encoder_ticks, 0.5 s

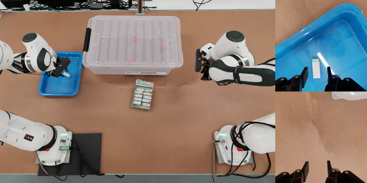R joints 26 -16 -1 -157 1 141 -57, 347 -359 152, 0 0 -100, 99 -13 0, 42. L joints -21 2 19 -154 -5 155 126, 409 517 68, -3 -3 -100, -84 54 0, 42. Camera -82 21 1040, 35 1 -94, 0 -100 -1
2342,1871,2041,262,2058,3654,1397,42,1804,2069,2260,300,1986,3807,3484,42

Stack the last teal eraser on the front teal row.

2342,1871,2041,262,2058,3654,1396,42,1803,2087,2266,314,1985,3823,3488,42
